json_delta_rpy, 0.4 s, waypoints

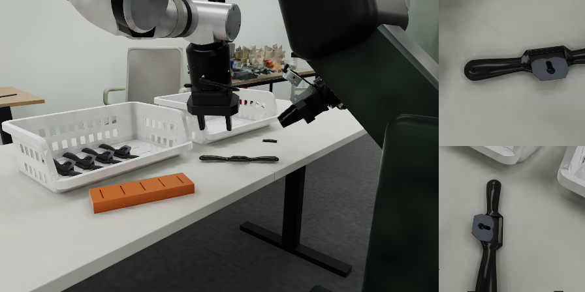R 94 -114 102, 62 53 -58, 65 -76 0, 39. L 155 83 119, 20 -32 -93, -83 -56 2, 52. Camera -387 640 307, 66 -69 -30, -73 -69 0

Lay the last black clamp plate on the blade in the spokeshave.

{"right": {"position": {"x": -0.3, "y": -5.1, "z": 5.1}, "rotation": {"roll": -0.2, "pitch": -0.1, "yaw": 0.1}, "grip": 0.45}, "left": {"position": {"x": 8.6, "y": 6.7, "z": 9.2}, "rotation": {"roll": 0.7, "pitch": -0.6, "yaw": -1.0}}}
